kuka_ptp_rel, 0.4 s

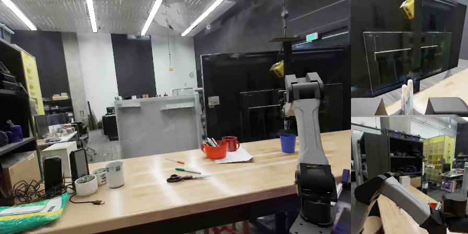R joints -67 118 81 40 0 0, 244 -573 219, 39 -92 7, -92 -40 0, 16. Camera -109 558 359, 76 -64 -11, -65 -76 -8

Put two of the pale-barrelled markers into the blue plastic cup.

PTP_REL {A1 -0.22, A2 4.86, A3 -3.04, A4 7.72, A5 0.01, A6 0.31}
GRIP(10.5)
